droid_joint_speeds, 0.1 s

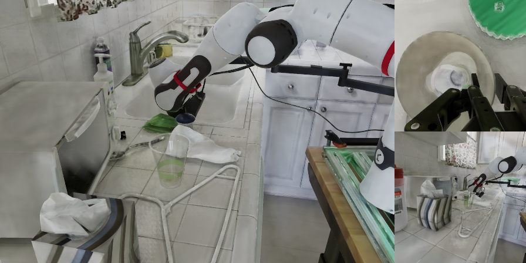R joints -32 75 -11 -59 -6 124 -16, 512 -497 44, -30 -13 -95, 26 94 -21, 27. Camera 453 636 673, 2 -89 -46, -100 -2 0

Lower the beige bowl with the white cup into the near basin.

[0.00, 0.00, 0.00, 0.00, 0.00, 0.00, 0.00, 0.71]
